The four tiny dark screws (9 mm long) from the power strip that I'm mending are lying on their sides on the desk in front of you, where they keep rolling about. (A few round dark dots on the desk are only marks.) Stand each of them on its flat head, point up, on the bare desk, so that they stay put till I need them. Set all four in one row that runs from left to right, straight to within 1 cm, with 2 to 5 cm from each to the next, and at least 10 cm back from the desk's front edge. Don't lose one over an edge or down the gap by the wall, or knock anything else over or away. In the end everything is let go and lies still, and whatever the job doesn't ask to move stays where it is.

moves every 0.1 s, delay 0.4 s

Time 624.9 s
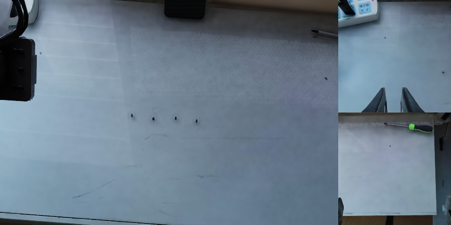C565 R573602316503589546600501493098 L455631327504584554600501492017

L487477498500504499500
L487477500502503499500
L488477502503503499500
L494480502505503499500
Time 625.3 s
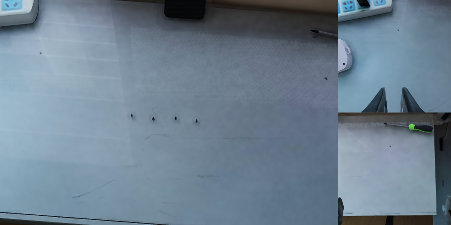C565 R573602316503589546600501493098 L445626327502589546600501494017

L493478503505503499500
L491476504505503499500
L490475506506502499500
L493478505507502500500
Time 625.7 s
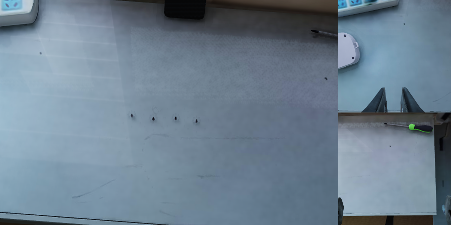C565 R573602316503589546600501493098 L440623326502591542600500494017

L499482504507503500500
L501484504507503500500
L502483506508502500500
L501483507508501500500
